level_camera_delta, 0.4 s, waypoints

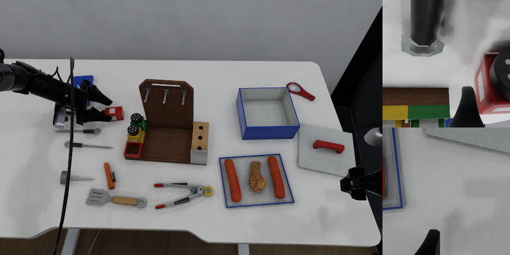R 347 478 188, 1 94 33, 100 0 -4, 87. L -248 599 466, 70 71 11, -14 -1 99, 53. Camera 634, 0 83 56, 100 0 0

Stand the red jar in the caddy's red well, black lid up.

R500500500501500500501 L500507498499500500447
